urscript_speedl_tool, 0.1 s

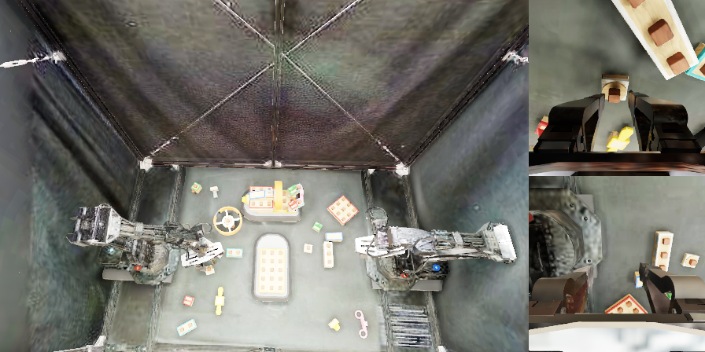R 359 1030 209, 0 100 -1, -100 0 3, 52. L -219 1194 192, 9 97 -24, 94 0 35, 25. Camera 1228, 0 90 44, 100 0 0

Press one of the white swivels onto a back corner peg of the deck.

speedl(in_tool([0.000, 0.000, 0.000, 0.00, 0.00, 0.00]), a=5) # right
rq_move(0) # right
speedl(in_tool([0.000, 0.000, 0.000, 0.00, 0.00, 0.00]), a=5) # left
rq_move(139) # left
